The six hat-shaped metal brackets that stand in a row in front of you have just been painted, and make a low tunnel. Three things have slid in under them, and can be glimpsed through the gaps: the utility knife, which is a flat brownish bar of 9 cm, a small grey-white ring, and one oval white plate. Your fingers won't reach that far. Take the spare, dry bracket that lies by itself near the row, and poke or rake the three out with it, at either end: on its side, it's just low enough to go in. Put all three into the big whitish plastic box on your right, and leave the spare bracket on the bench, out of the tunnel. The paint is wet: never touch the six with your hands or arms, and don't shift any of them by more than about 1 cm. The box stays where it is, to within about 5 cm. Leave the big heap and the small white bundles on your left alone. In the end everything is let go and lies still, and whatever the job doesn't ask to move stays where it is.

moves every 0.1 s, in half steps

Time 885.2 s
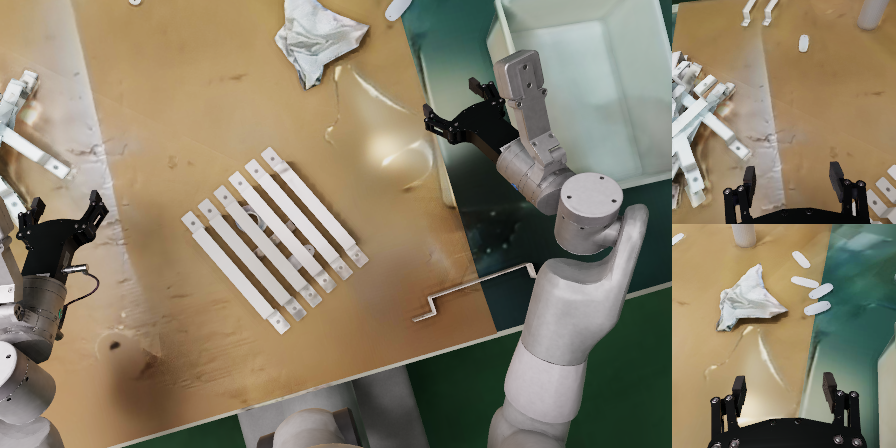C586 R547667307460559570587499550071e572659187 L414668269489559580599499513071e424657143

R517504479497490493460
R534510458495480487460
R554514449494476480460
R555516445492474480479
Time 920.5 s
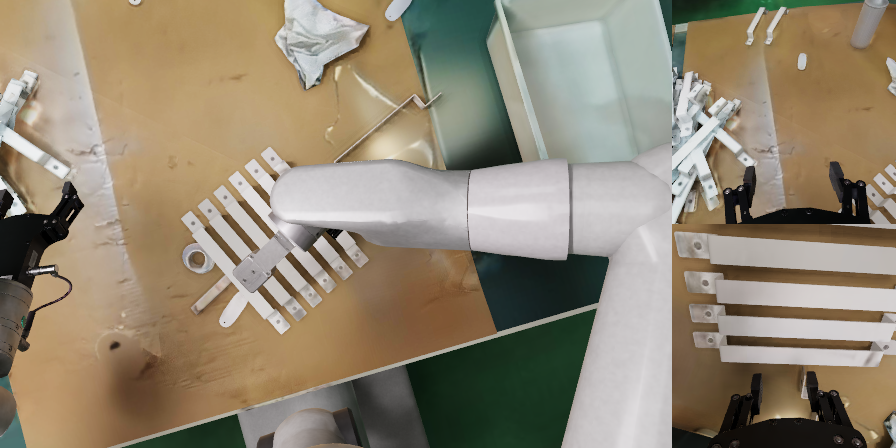C586 R500696264504600503427501569041e569595257 L414650269489559580599500513071e397642149

R460500460497494503500
R460500460497496503500 Le466464495
R451498452497496503500 Le461458493
R442498440497492503500 L496500499
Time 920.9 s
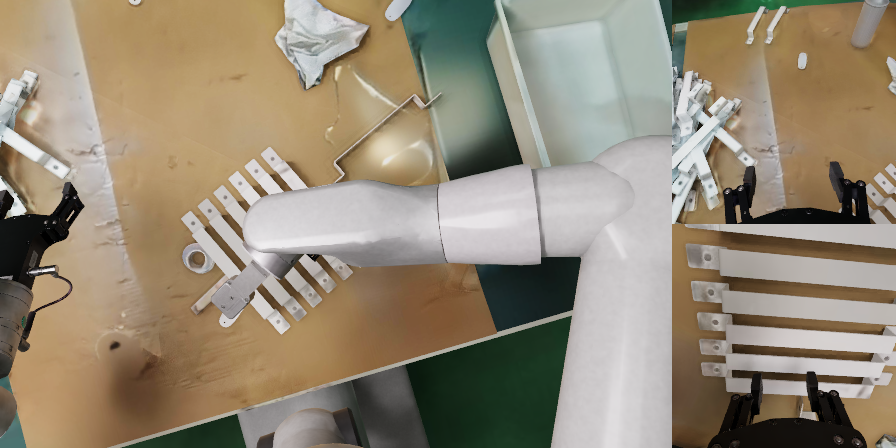C586 R491696255502600501425501567041e563598258 L414650269489559580599500513071e394639148

R460498460498494502500
R460498460497496503500
R453498455497496503500 Le476470497
R443500442497494503500e449510501 Le474470498
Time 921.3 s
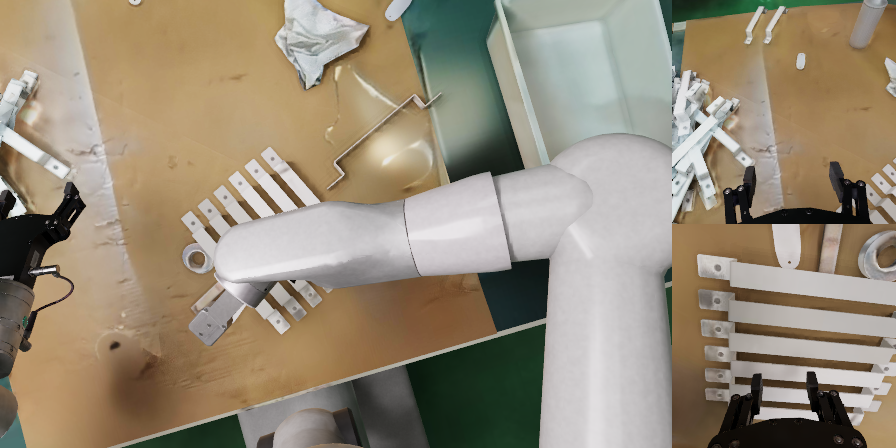C586 R483696246500600499423501564041e556600258 L414650269490559580599499513071e392637148

R460500458 L496500499
R462500461498494502500
R455500453497494503500
R443498442497494503500
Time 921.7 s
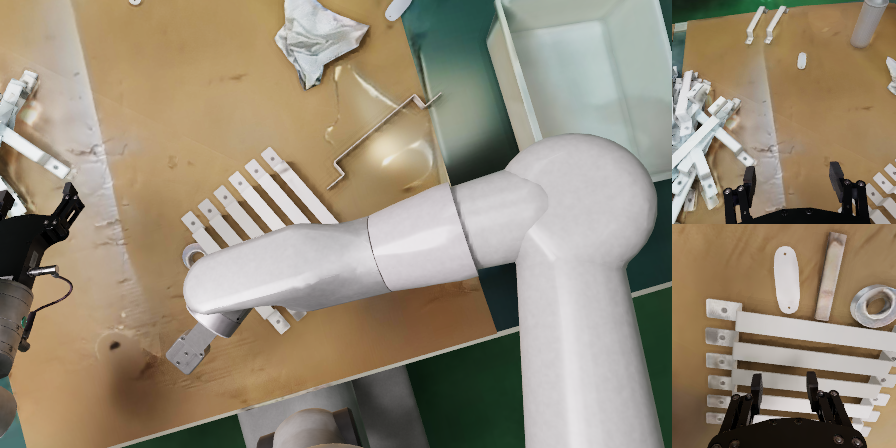C586 R475696238499600498421500562041e548602258 L414650269490559580599499513071e390635148

R460498460
R460502460497496503500 Le488484499
R453504453497496503500 Le488484499
R449506446495494503500
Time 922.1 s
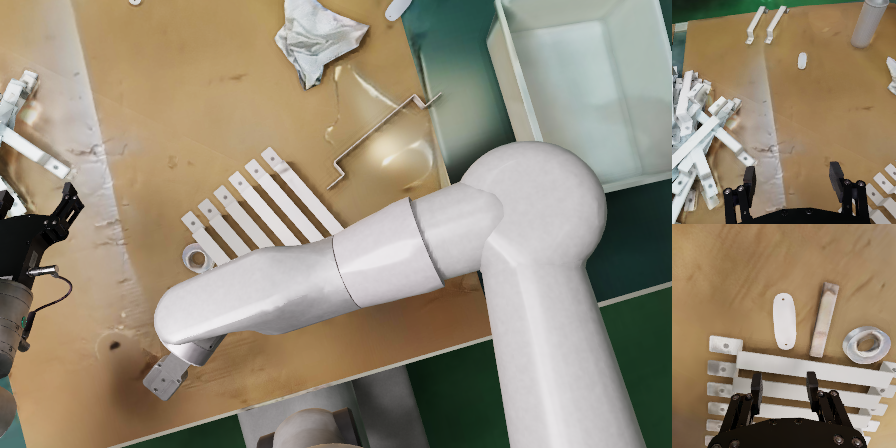C586 R467697229497600496420500559041e540606257 L414650269489559580599500513071e389633148

R460504458
R477518476
R485528486
R490532488
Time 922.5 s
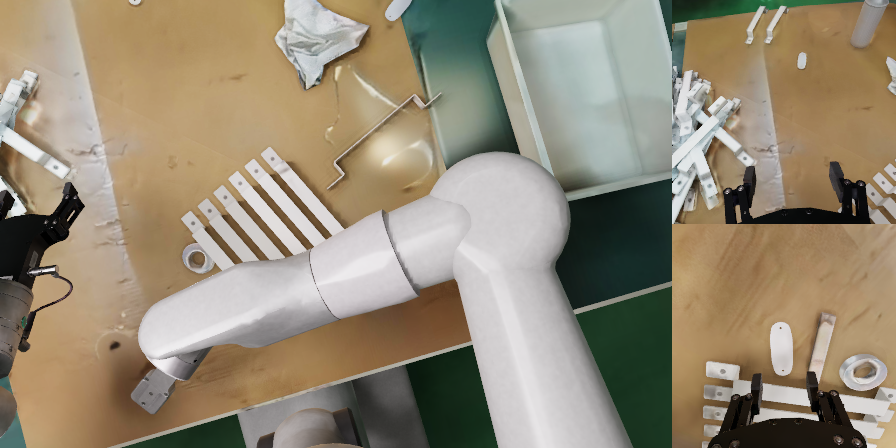C586 R462700225497600495419500559041e536609255 L414650269490559580599499513071e389633148

R492526488
R494520490
R493516494
R495514495500498502500
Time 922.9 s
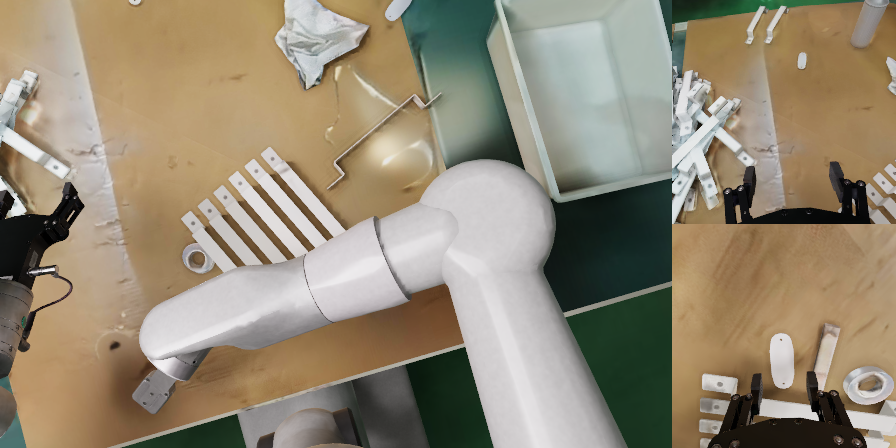C586 R461705224496600495419500559041e534612253 L414650269489559580599499513071e389633148

R495512495
R497512495
R497512497
R495510495
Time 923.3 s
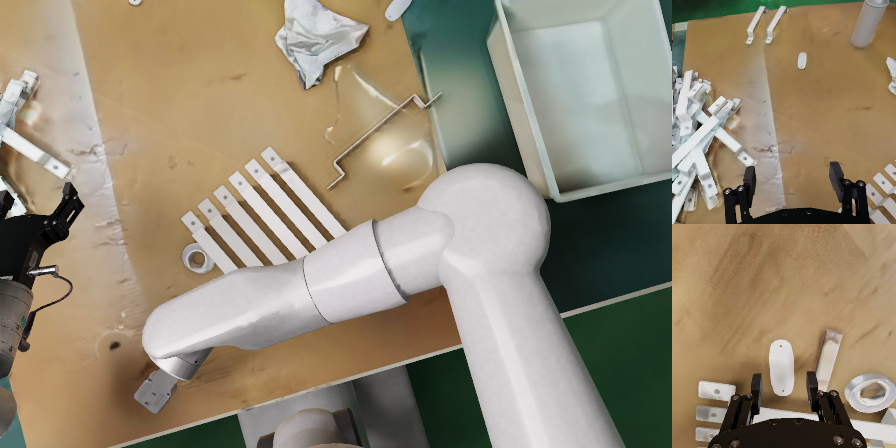C586 R461707223496600495419500558041e534613253 L414650269489559580599499513071e389633148

R497506497e501514494
Re503512497
R499498496
hold
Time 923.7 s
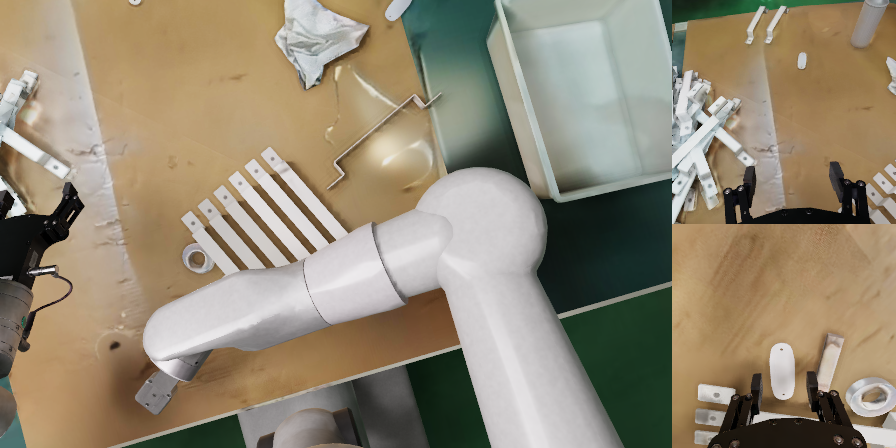C586 R460708223496600495418500558041e534615252 L414650269489559580599499513071e389633148

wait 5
R498506498498500502500
R499510496493500503500
R498512498493500505500
R498512498495500505500
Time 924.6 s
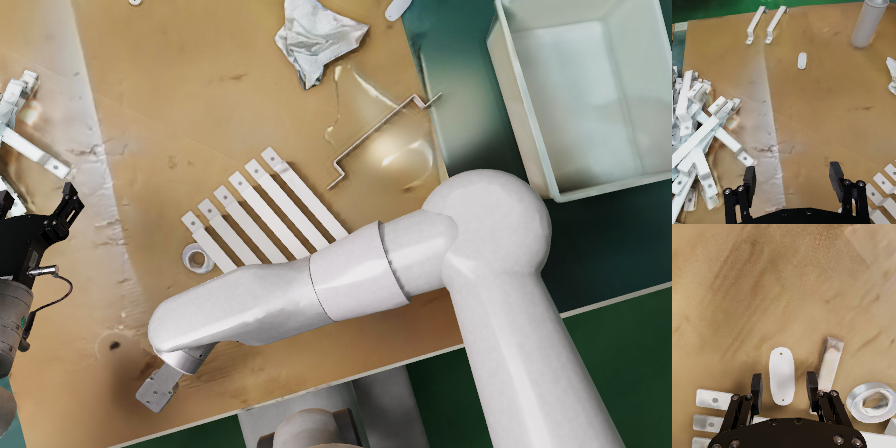C586 R460709222494599491418500558041e536617252 L414650269489559580599499513071e389633148

R499512496493500505500
R499510496493500503500
R500512498
R498514498497500503500
